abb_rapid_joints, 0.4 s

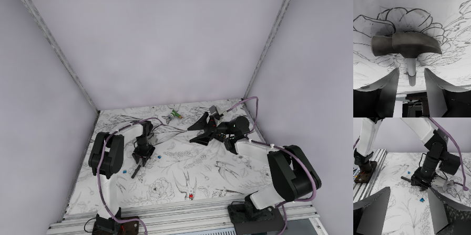R joints 14 88 43 72 -75 27, 281 -64 281, -1 99 13, 100 1 -1, 59. L joints -19 122 86 -65 -1 11, 297 214 17, -19 8 -98, -50 -87 2, 38. Camera -93 21 824, 66 -4 -75, -9 -100 -3
T_ROB_R: MoveAbsJ [13.8,87.7,43.1,72.5,-74.9,27.5], vmax, fine, tool0;
T_ROB_R: g_MoveTo 59.2;
T_ROB_L: MoveAbsJ [-19.0,122.5,85.8,-64.8,-1.4,10.8], vmax, fine, tool0;
T_ROB_L: g_MoveTo 37.6;

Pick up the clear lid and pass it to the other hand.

T_ROB_R: g_MoveTo 60.0;
T_ROB_L: MoveAbsJ [-20.2,120.7,98.2,-75.2,-0.5,10.2], vmax, fine, tool0;
T_ROB_L: g_MoveTo 39.0;
